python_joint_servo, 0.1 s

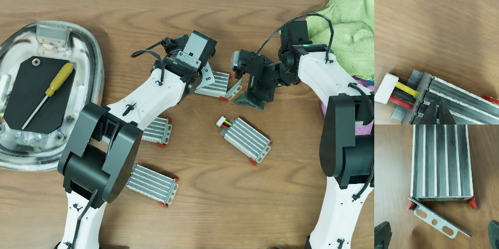R joints 5 126 88 -40 -37 -70, 441 -117 37, 13 62 -77, 98 -21 -1, 84. L joints -31 126 90 -25 -5 -48, 467 -2 46, 48 -17 -86, 25 -91 32, 3. Camera 30 27 906, 33 -1 -94, 0 -100 1
right.servo_j([0.083, 2.201, 1.530, -0.691, -0.649, -1.221])
right.gripper.move(0.084)
left.servo_j([-0.545, 2.191, 1.575, -0.439, -0.087, -0.830])
left.gripper.move(0.003)

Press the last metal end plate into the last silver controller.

right.servo_j([0.083, 2.206, 1.539, -0.699, -0.650, -1.222])
left.servo_j([-0.551, 2.182, 1.601, -0.440, -0.072, -0.824])
left.gripper.move(0.004)
